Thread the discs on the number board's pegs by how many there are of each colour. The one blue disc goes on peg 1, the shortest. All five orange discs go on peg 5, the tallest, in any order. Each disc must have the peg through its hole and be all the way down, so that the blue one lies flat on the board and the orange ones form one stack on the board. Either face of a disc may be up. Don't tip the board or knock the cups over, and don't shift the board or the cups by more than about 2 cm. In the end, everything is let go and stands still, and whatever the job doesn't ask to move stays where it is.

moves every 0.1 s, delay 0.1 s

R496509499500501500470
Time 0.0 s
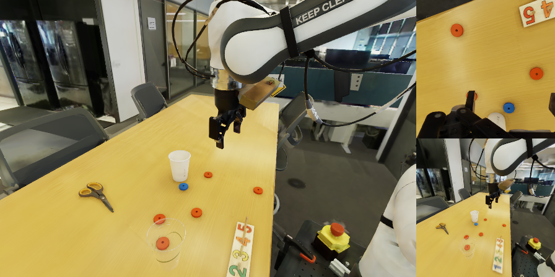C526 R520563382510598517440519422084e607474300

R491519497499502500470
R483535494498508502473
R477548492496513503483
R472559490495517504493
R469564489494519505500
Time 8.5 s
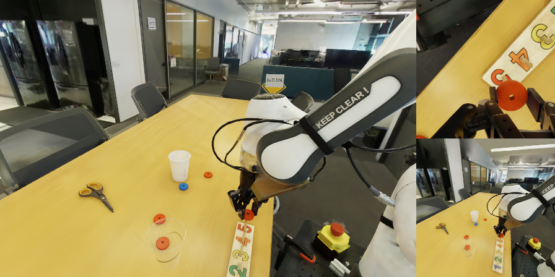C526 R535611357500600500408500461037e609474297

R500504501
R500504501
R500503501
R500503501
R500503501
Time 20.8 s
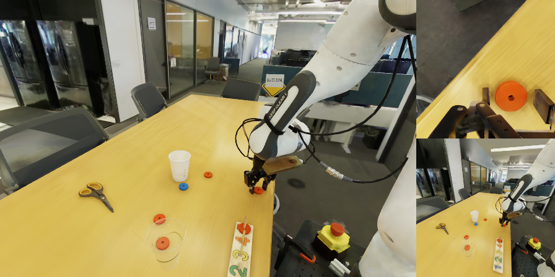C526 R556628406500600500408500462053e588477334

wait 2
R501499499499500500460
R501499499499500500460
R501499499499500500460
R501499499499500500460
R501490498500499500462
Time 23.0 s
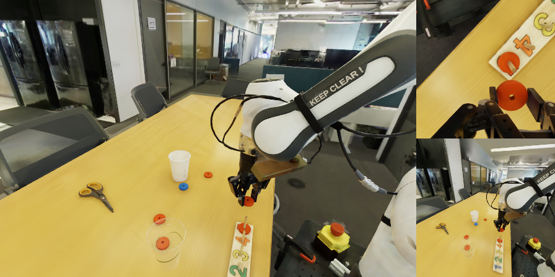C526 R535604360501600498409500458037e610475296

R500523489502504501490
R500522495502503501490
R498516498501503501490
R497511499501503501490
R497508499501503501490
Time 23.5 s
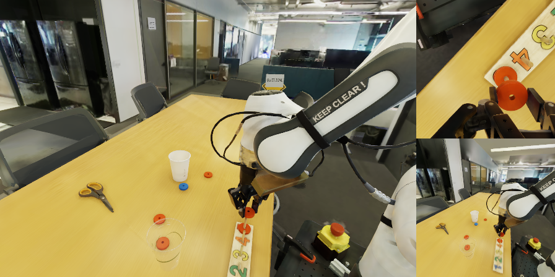C526 R535609358501600498409500459037e609474296

R497505499502503501490
R497504499502503501490
R497504500502503501490
R498504499
R499504499
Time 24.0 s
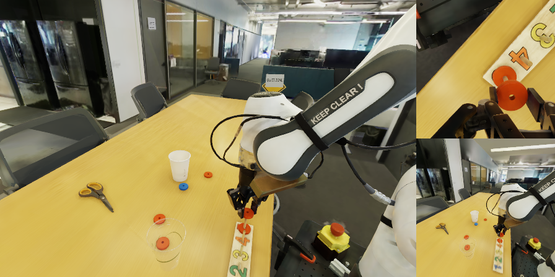C526 R535610358500600499408500461037e608474297

R500502499
hold
hold
hold
R501499502
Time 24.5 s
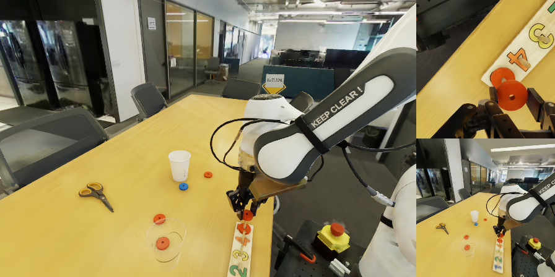C526 R534611357500600500408500462037e608474298

R501499502
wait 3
R501501501
R501503502
R501504502
R501504502
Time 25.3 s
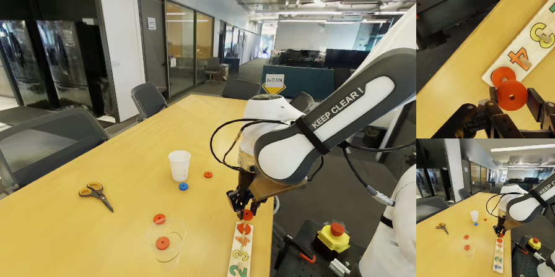C526 R534611358500600500408500461037e608474298

R502504501
R502504501
R502504501
R502503501
R501503501
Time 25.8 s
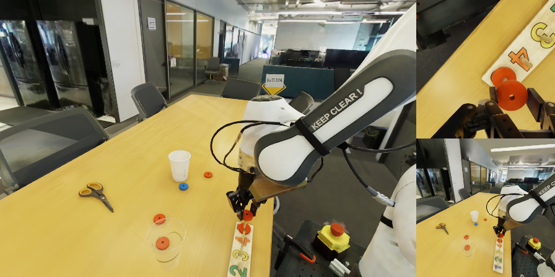C526 R535612358500600500408500461037e607474298

R501502502
R501502502
R501502502
R501502502
R501501502
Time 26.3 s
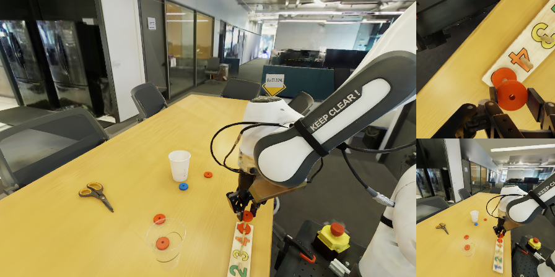C526 R535612358500600500408500461037e607474299

hold
R500501501
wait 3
R500501500
hold
R500502500
hold
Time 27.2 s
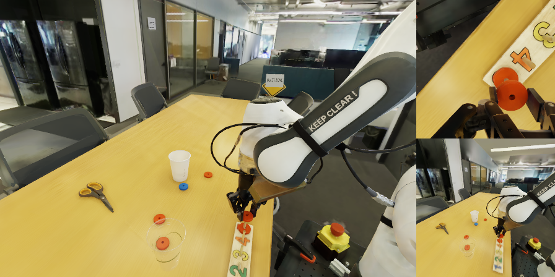C526 R535613358500600500408500462037e606474299

hold
hold
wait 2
R500505500
R500510500
R500514499
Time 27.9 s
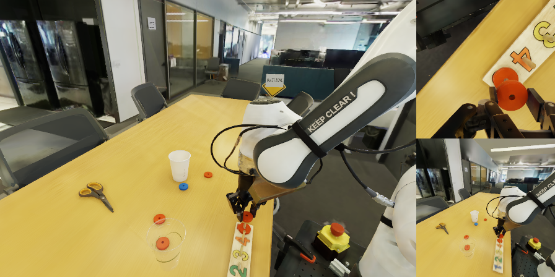C526 R535614358500600500408500461037e605473301

R500517499
R500517499
R500516499
R500514499
R500512499
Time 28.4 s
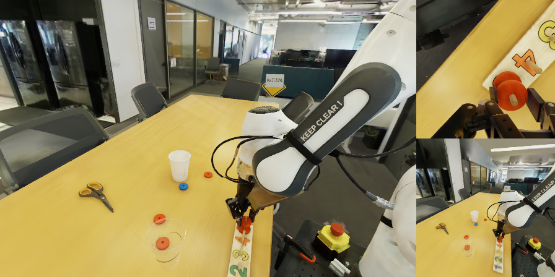C526 R534619358500600500408500461037e600473305

R500511499
R500511498
R500509498
R500506498
R500503498
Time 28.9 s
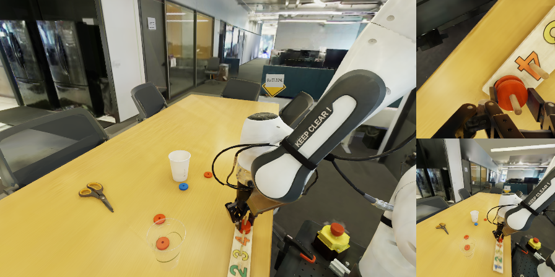C526 R534623358500600500408500461037e597473308

hold
hold
hold
hold
hold
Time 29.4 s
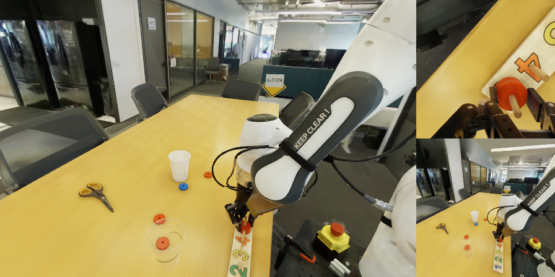C526 R534623358500600500408500461037e596473308

hold
hold
hold
R501499500500500500516
R501499500500500500516
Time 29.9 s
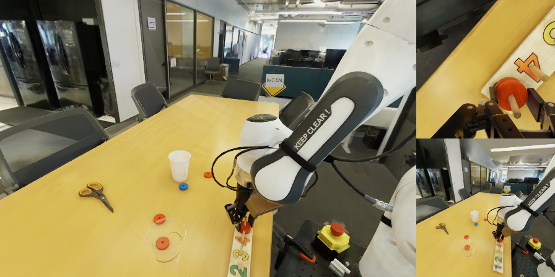C526 R534623358500600500408500461037e596473308

R501499500500500500516
R501499500500500500516
R500489500500500500507
R500480500
R497463500
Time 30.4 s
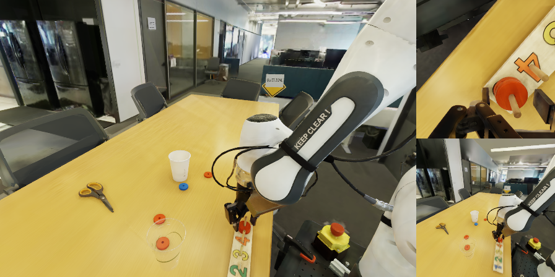C526 R534622358500600500408500461053e598473306

R494448500
R482440501
R471438500
R454453499
R440469498
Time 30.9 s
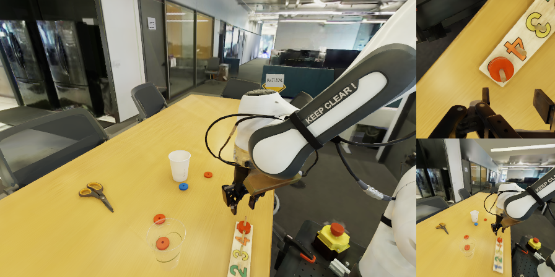C526 R529605361500600503408501462053e604474299

R429489499497500500500
R422503500495500499500
R418513502494500498500
R414518505494500498500
R412520507495500498500
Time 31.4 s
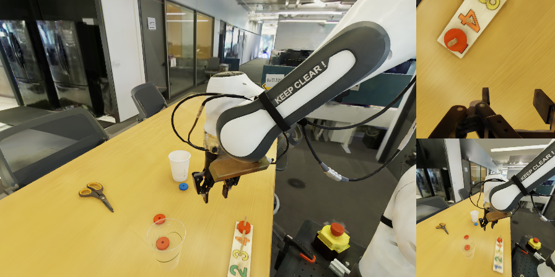C526 R506600362498600504408500462053e594474307

R410521507496500498500
R413523507496500498500
R417525506496500498500
R430531504496500498500
R442537503496500497500
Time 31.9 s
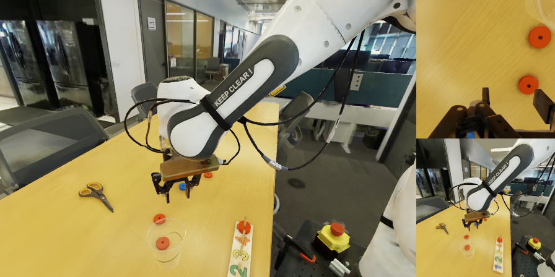C526 R478606366498600503408499462053e575478324

R459540501497500497500
R471540501497500497500
R480534500
R486528501
R489518500
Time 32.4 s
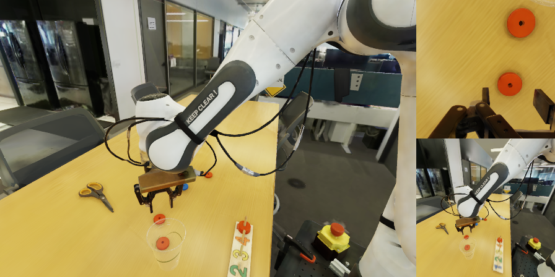C526 R469617366500600500408500462053e564485333

R491512500
R492507500
R493506500
R494506499
R494507499
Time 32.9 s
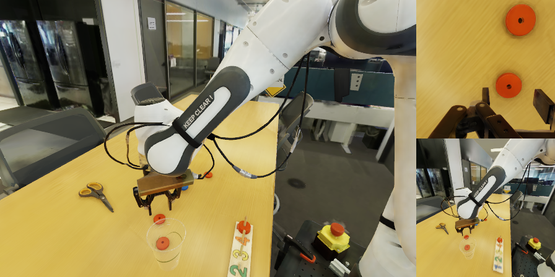C526 R469619367500600500408500462053e562486335

R495506499
R496505499
R498503500
hold
hold
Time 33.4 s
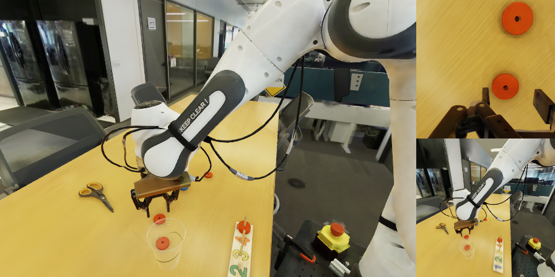C526 R467621366500600500408500461053e560488335

R501498500
R502498499
R502498499
R502499499
R502499499
R502499499
R502499499
R502499499
R501498499
R501498499
R501505500
R501510500
R502514500
R502517501
R501517501
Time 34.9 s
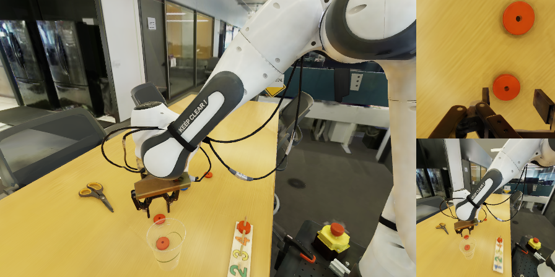C526 R468622366501600499408501462053e559488336

R500517502
R498516502
R497517502
R497516502
R497513502
